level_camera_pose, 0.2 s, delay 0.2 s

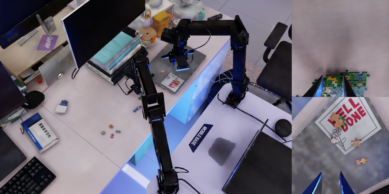R 158 1125 939, 0 100 0, -97 0 -22, 22. L -21 1200 811, -1 100 3, 76 -1 65, 27. Camera 1219, 0 84 55, 100 0 0
R540781485500600500403500478022 L495800453499600503576499565027

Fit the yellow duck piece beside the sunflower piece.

L495800453499600503577499564039
